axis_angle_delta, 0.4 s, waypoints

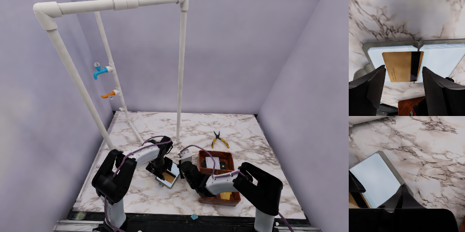R 310 29 28, 82 36 -45, 40 -92 0, 0. L 267 116 21, 4 -2 -100, 86 -52 4, 53. Camera -85 68 834, 71 0 -71, 2 -100 1

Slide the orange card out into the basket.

right position: -0.9 -0.9 -1.9; rotation: -0.81 0.57 0.15 4.5
left position: -0.9 0.5 0.9; rotation: 0.52 -0.80 0.29 0.2; gripper: 4.8
